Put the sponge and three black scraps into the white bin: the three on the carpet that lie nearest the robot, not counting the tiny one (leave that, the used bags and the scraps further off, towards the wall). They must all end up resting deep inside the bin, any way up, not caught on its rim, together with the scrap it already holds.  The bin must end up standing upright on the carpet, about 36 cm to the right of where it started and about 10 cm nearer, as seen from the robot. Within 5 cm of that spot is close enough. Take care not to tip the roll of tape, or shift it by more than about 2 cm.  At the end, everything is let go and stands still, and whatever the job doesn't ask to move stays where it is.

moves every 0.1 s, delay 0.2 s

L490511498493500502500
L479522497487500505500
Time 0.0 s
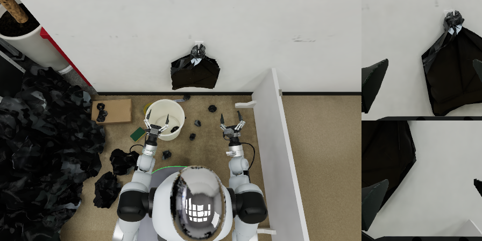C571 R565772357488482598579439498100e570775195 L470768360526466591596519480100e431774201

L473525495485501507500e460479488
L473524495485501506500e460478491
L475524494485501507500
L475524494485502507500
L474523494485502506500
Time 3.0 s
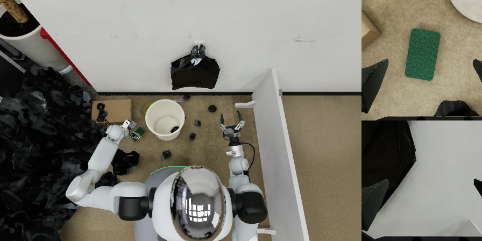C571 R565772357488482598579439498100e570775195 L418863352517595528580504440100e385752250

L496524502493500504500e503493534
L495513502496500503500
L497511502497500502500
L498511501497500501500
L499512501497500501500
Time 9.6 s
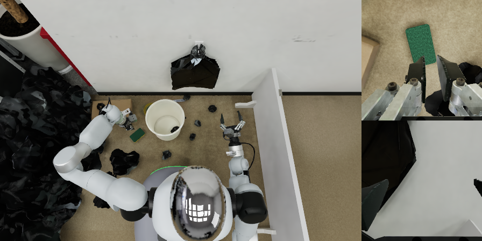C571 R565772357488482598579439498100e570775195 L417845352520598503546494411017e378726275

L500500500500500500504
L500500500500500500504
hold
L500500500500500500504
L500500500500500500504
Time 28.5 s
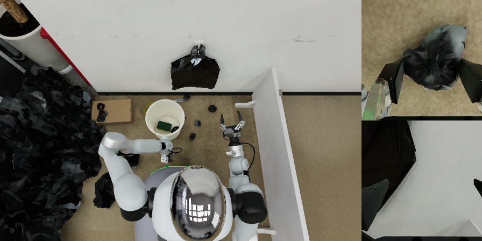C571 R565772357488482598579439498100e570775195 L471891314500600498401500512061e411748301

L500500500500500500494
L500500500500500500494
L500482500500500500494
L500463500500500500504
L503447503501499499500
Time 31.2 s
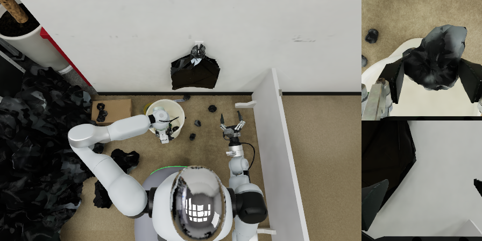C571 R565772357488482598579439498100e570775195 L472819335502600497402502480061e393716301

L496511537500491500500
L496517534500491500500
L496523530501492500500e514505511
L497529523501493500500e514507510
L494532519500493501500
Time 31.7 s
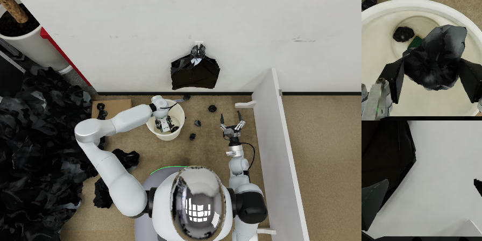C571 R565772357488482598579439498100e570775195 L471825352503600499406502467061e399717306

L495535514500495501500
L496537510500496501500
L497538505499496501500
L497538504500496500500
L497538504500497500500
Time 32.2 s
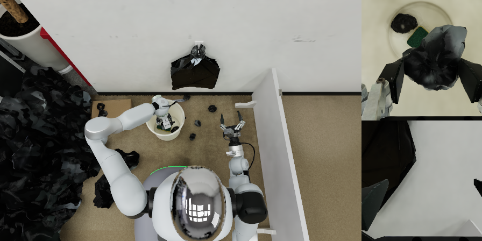C571 R565772357488482598579439498100e570775195 L470841359502600500409502459061e405723310

L496538504500497501500
L497538504500497501500
L497538504500497501500e515525498
L496539504500496501500e516526497
L499538503499496500500
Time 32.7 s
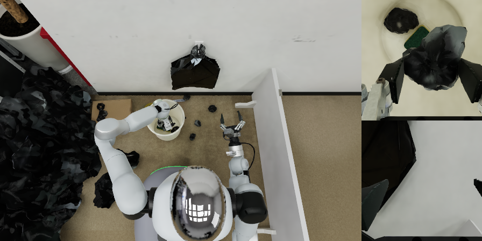C571 R565772357488482598579439498100e570775195 L469859362501600501411502455061e412732311

L498523502
L497520503500498500500
L498522504
L498524502500498500500
L498515501
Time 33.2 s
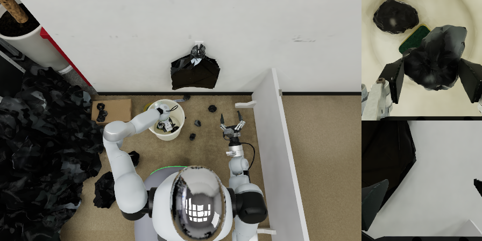C571 R565772357488482598579439498100e570775195 L469872363503600501413503451061e418740310

L497512501
L498512502
L498513501500499501500
L498511501
L499509501
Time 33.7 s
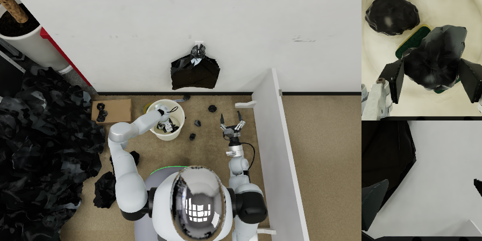C571 R565772357488482598579439498100e570775195 L469878364502600501413502450061e422744310

L499509501
L498509500500499500500
L499507500500499500523
L499506500500499500523
L500503500500500500517
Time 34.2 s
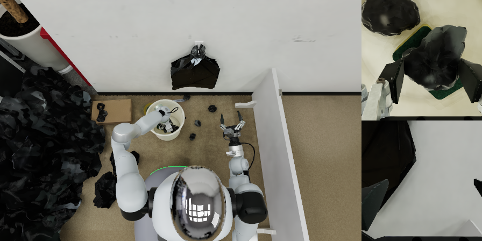C571 R565772357488482598579439498100e570775195 L468882365502600501414502449065e425746310

L499502499
hold
hold
L503480498
L507459496
L513443498500499499500
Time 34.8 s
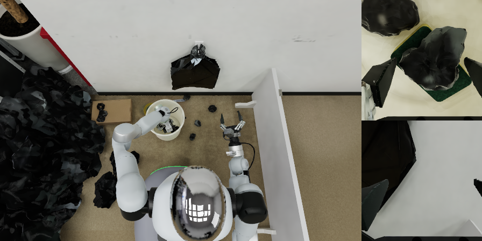C571 R565772357488482598579439498100e570775195 L468881363501600500414501449083e423744310

L517438498
L517437497500500499500
L516437497
L516437497501499499500e484480499
L515438497e487481500
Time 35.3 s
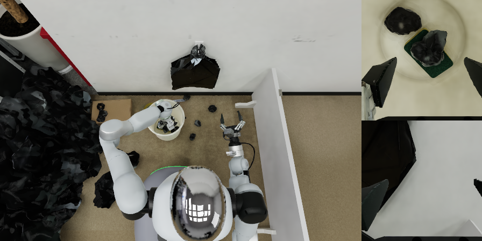C571 R565772357488482598579439498100e570775195 L473853360501600499415500447083e413733311

L520440494500501499500
L523441492
L529452488501504500500
L533463484501507500500
L534479480500508499500e514480514
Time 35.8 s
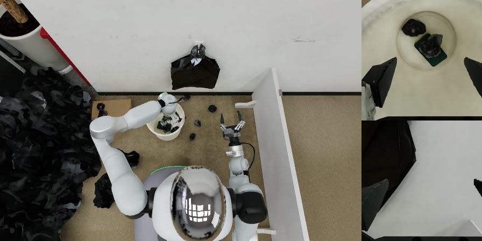C571 R565772357488482598579439498100e570775195 L482825356500600499415500447083e410723313

L533487481500508499500e517480515
L528496482500509501500
L530500481500509501500
L530506481500510500500
L530510482500511500500e525493513
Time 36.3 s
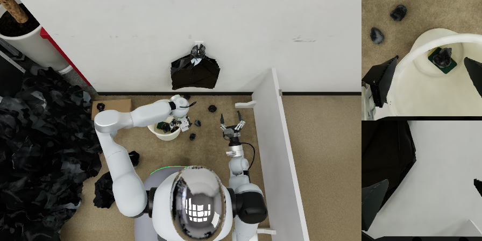C571 R565772357488482598579439498100e570775195 L498820347501600498408500460083e417718318

L528518484500513500500e526494512
L523522490501514500500
L518528494502513500500
L516532495502512500500
L512535497502512500500
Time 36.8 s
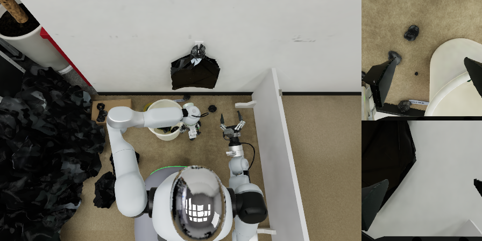C571 R565772357488482598579439498100e570775195 L511828341502600500402501482083e429719323

L508536500502511500500
L504537503502510500500
L503538504502510500500
L501538505502510501500
L500538505502510501500e509526493
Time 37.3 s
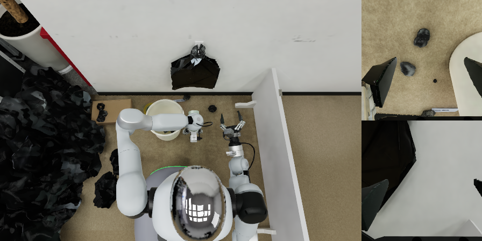C571 R565772357488482598579439498100e570775195 L516846342503600504400503503083e436727322

L500537506502509500500e507528491
L502538504502508500500
L503536505502509500500
L502537504502510501500
L498523504502505501500e505519491
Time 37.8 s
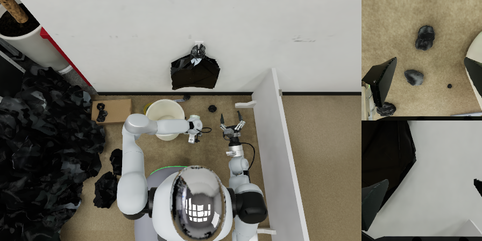C571 R565772357488482598579439498100e570775195 L518863345505600508402503521083e441737320

L498521503501504501500e502520490
L502522503501505499500
L501523503502505500500
L500513501501503501500
L500511501500503501500
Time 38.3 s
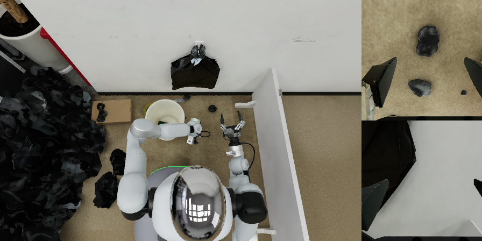C571 R565772357488482598579439498100e570775195 L519875348505599511405501532083e445744316

L501511503501503500500e501513492
L499512502501503500500e500515490
L501510498
L500508501500501500500
L501507503501502500500
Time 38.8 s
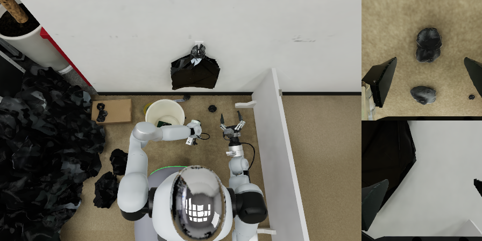C571 R565772357488482598579439498100e570775195 L519880348505599512407500536083e447749314

L501508501
L500508501501502501500e502509494
L500505500e500508494
L501502498
hold
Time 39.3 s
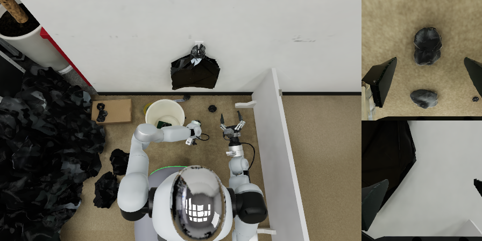C571 R565772357488482598579439498100e570775195 L519884349505599513408499539083e449751312

hold
hold
L501509503499499500494
L501518505498499500494
L499518505498499500488
L497515504499499501488
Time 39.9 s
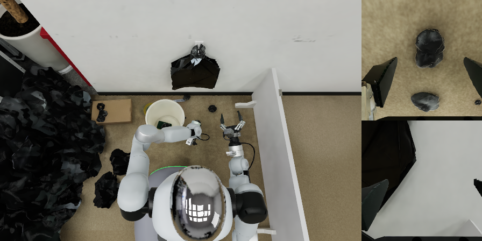C571 R565772357488482598579439498100e570775195 L520887350506599512408501539079e451753311

L497511503500499501488
L499509500500500500488
L499505500500500500488
L499502500500500500488e500505496
L501500500500500500488e499504497
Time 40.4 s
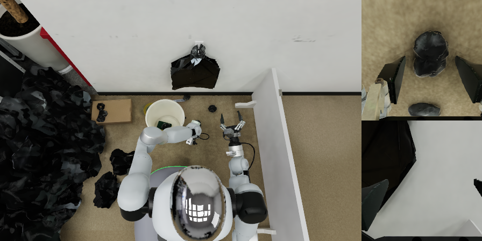C571 R565772357488482598579439498100e570775195 L519892351505599511408500538059e455755309

L501501499500499500488
L499500500500499500488
L499500500500500500488
L501500500500500500488
L502500500500500500488
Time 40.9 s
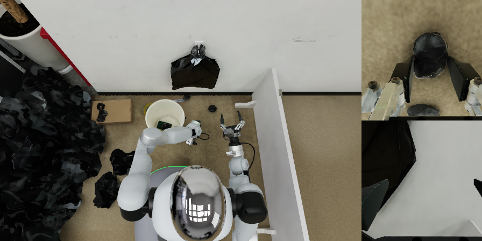C571 R565772357488482598579439498100e570775195 L519892351504599511408500538039e455756309

L501500500500500500488
L500500500500500500494
L499500500500500500494
L499482497500500500494
L498463495500500500504
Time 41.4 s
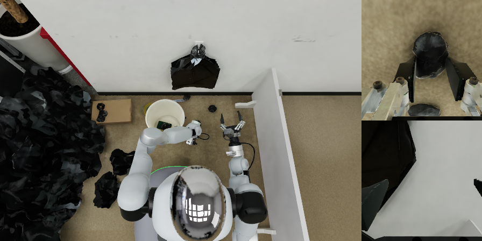C571 R565772357488482598579439498100e570775195 L519892351505599511408500538037e453755309

L502446499
L505439501501500498500
L506436504501500497500
L506437507501500496500
L506437510501500496500
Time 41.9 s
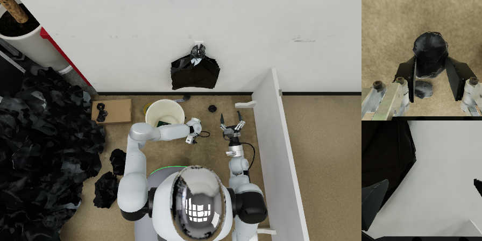C571 R565772357488482598579439498100e570775195 L518869349505599511407500537037e441747314

L505437511501500497500
L503437512501500497500
L503437512502499497500
L501461509
L503485505
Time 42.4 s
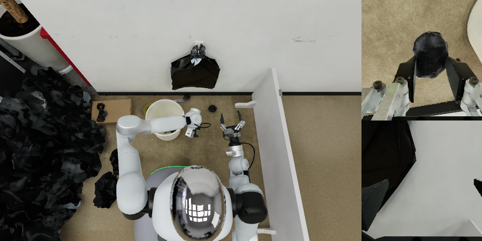C571 R565772357488482598579439498100e570775195 L519839353509599511406505535037e432735318

hold
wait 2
R495507503497500496500 L494486504500499500500
R490514505494500491500 L490472508500497500500
R487515506493499490500e529496503 L488463513500496499500
R491507504496499494500e537494503 L495476509
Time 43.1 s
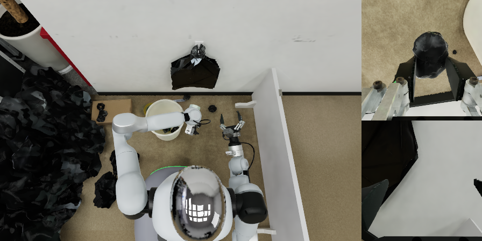C571 R564775358487487598575434501100e572775195 L517831355509599511406505533037e428730319

R487510504495497492500 L487482510501497500500
R484517506492497489500 L478482511500494501500e487481501
R487513506494498491500e521498509 L479482513500494501500e488479501
R486514507494497490500e524499512 L476487514500494501500
R481521508491495486500 L471493513499493502500
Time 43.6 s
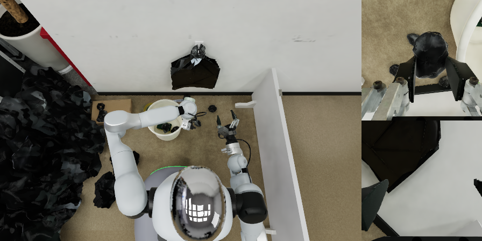C571 R559782360484501599565424511100e582774198 L510821360509599512403506525037e422723319

R479523510491494484500 L465497515500491503500
R479521510492494485500 L466499516500491502500
R480523510491493485500 L467505514499491502500
R480524510491492485500 L467509515500491502500e490494496
R481523511491491485495 L470515514500491502500e493497497
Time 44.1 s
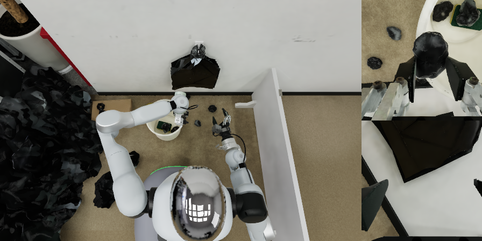C571 R550795364478523595541414530100e591775207 L494820366504599511401503511037e416720317

R481524511491490486495 L470520513500492502500
R481524512492490486495 L475525513500493501500
R482525511493490486500 L479530510499493501500
R482526510493489486500 L484534508499494501500
R484527510492488486500 L488535508500495501500
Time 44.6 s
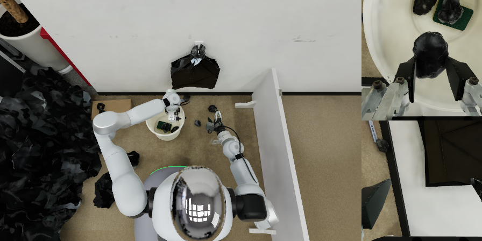C571 R541808369471544585512413548094e599776223 L482830372501599511400501498037e413721316

R486527510493488486500 L491536506500496500500
R487527509493488486500 L492537505500497500500
R488530507493488486500 L492537505500497501500
R489529508494488486500 L493537505500497501500
R491531506493488486500 L493536506500496500500
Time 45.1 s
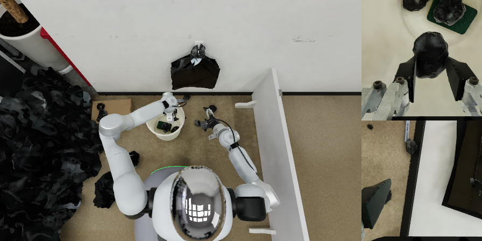C571 R534822372468562571480422559094e602777240 L478847376500599512400501492037e417729315

R492532506493488486500 L491537506500496500500
R493532506494488486500 L491537506500496500500
R494533504494488486500 L492537505500497501500
R496534502493489486500 L492537505500497501500
R497533502493489486500 L492537505500497500500
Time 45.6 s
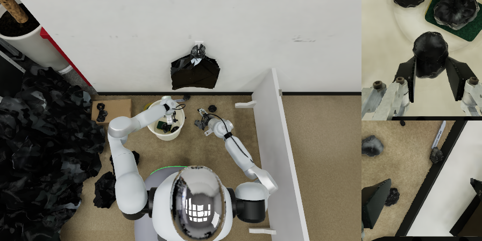C571 R530838374471578556449438560094e600776257 L476865380500599513401502487037e425738314

R498533502493489486500 L490537506500496500500
R499534501493489486500 L489536506500496501500
R500535500493489486500 L490535506500496501500
R501536500492488485500 L490534505500497501500
R502536500492488486500 L491522503500498501520
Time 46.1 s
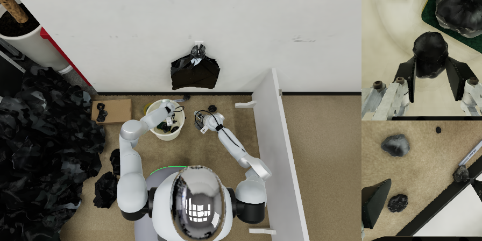C571 R530855374482590541425461554094e593774272 L474882383500599513402503481037e436747313

R503535500492489486500 L493510500500498501520
R504533499492490487500 L496503501500499501515
R502527499493491490500 L499501501
R503521500494493492500
R503513501497496495500
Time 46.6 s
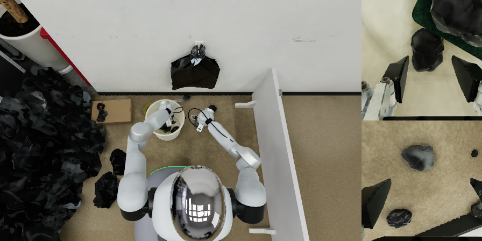C571 R531871373496597526410486541094e583772284 L472888384499599513402502479055e443751312

R501510501498497496500
R501511500497496496500e492491515
R500511500497496497500e492490516
R503508502498496496500
R502508500498497497500
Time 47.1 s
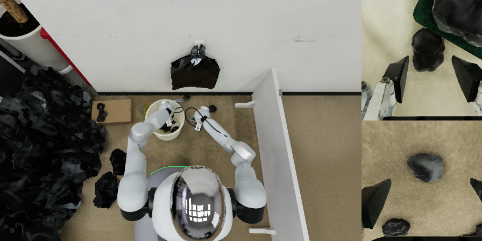C571 R531877374502598520406494535094e576769291 L472888384499599513402502479055e444751312

R499508499498497497500
R501508500497497497500
R500506500498498498500e492491512
R501503501e498493509
R503501502
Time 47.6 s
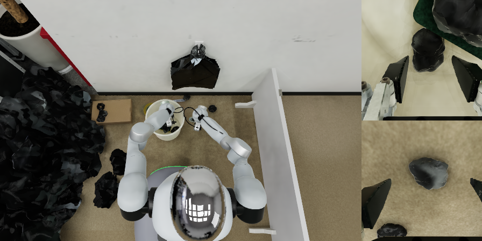C571 R531881373504599516405499531094e572767295 L472888384499599513402501479055e444751312

R503500501
R502500501
hold
hold
hold
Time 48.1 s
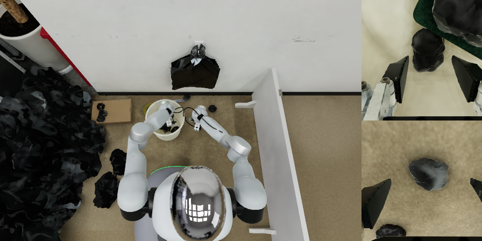C571 R531881373505599516405500530094e571765297 L472888384499599513402501479055e444751312

hold
R501508503500496500494
R502515505500493500494
R503516503499494499488
R502513501499497499488
R501509501500499499488
R501507500500500499492
R500504500500500499488e496495505
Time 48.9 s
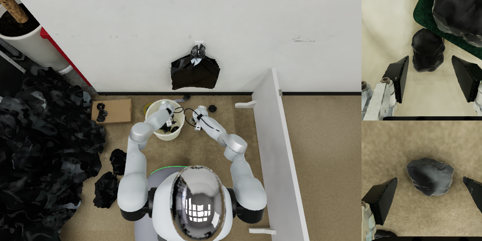C571 R532887375504599517403500523078e567764299 L472888384499599513402501479055e444751312

R499501501500499500488e498495505
R500499502500498499488
R500500500500500500488
R499500499500500500488
R498500499500500500488
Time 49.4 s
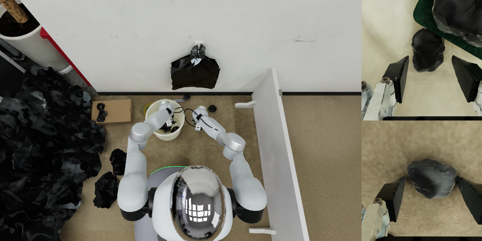C571 R533888376505599517403501523060e565763301 L472888384499599513402501479055e444751312

R499500499500500500488
R498501499500500500488
R498501499500500500488
R499501499500500500494
R499501499500500500494
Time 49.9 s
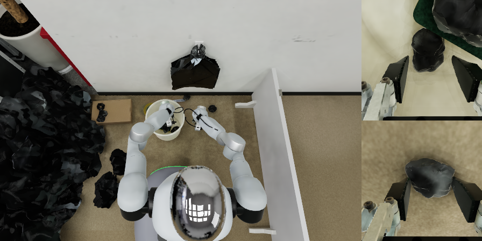C571 R533888376505598517403501523049e567763300 L472888384499599513402501479055e442750312

R500482498500500500494 L496480495499501500500
R501463497500500500504 L492461490499502499500
R505447500 L492444492500503498500
R506440499501500502500 L497439491499504498500
R512440494e552486494 L500439489499504498500
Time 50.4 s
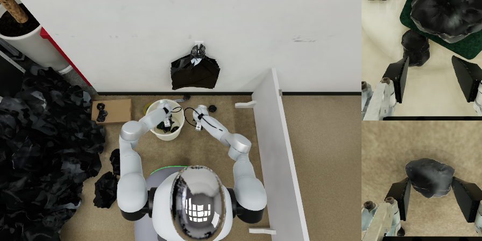C571 R534877374506599516403502524049e577762298 L466876380498599511402500481055e429744312

R517442491502500502500e552483492 L498439489499504498500
R525446489503501502500 L495439489499504498500
R528448486503502503500 L494438490500503498500
R532451483503502502500 L493439489500503498500
R533453482502502502500 L493439489500503498500
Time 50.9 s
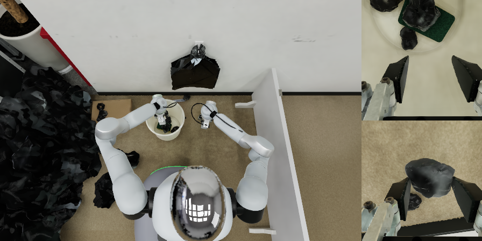C571 R544850368502598517404497527049e601755292 L462848373500600508401501486055e408728309

R533453481502502502500e547469481 L487442487500501496500
R535452482503503502500e546465480 L482445485500500494500e461477470
R531458486502502501500 L478463486501498493500e466485469
R525465488502501501500 L483479489502496493500
R522469490502501501500 L484488488501496493500
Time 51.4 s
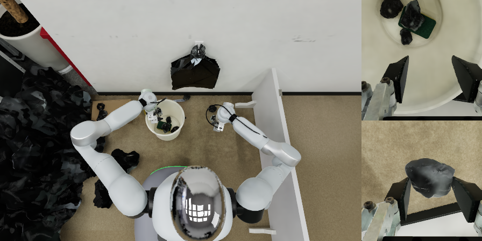C571 R560829357499598519405493532049e622744282 L454823366507599507401508486055e392716300

R516479493 L490492493500497495500
R516479493501501500500e517477491 L488496493500496495505
R519475489501502501500e520471487 L487497490500496493505
R525470491 L480497488500495493500
R517479493 L487497492500496495500
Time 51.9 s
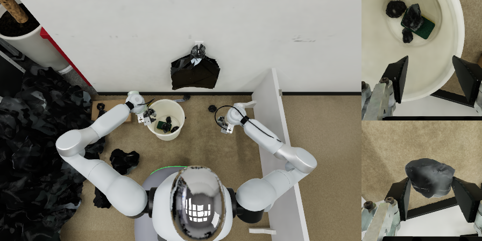C571 R568817352497598521406490534049e632734275 L447820362517598508404519479059e382713289

R512482495501501500500 L491499493499497496500
R512483494 L493500493499497495500
R514483496501501500500 L491500494500497496500
R511486497e509483491 L492500495500497497500
R509489497e507484493 L496500496499498497500e497493495
